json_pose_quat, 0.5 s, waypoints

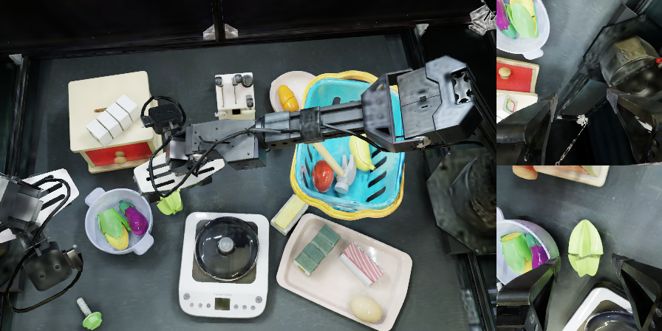R 60 111 57, 8 34 -94, 34 -89 -29, 59. L -7 302 198, 25 25 -94, -50 86 10, 59. Camera -264 -16 890, 40 -2 -92, -8 -100 -1
{"right": {"position": [0.060, 0.111, 0.057], "rotation": [0.163, -0.970, -0.165, -0.071], "gripper": 0.059}, "left": {"position": [-0.007, 0.302, 0.198], "rotation": [0.155, -0.245, 0.952, 0.091], "gripper": 0.059}}

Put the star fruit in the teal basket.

{"right": {"position": [0.061, 0.115, 0.032], "rotation": [0.164, -0.970, -0.168, -0.065]}}
